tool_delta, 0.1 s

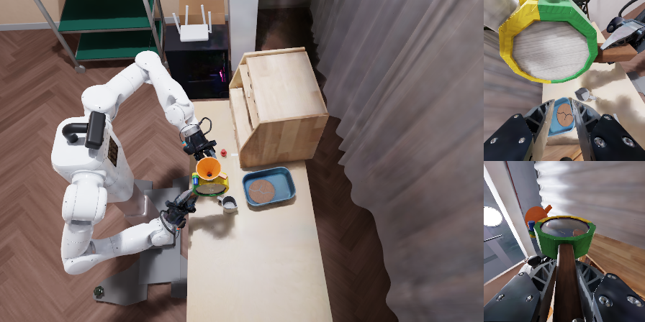R -188 1180 470, 62 -62 48, 68 73 7, 24. L -114 1136 567, 45 65 -61, -80 60 5, 27. Camera 1431, 1 89 46, 100 -1 0

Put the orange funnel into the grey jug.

R500500500500500500476 L521473465492500519501
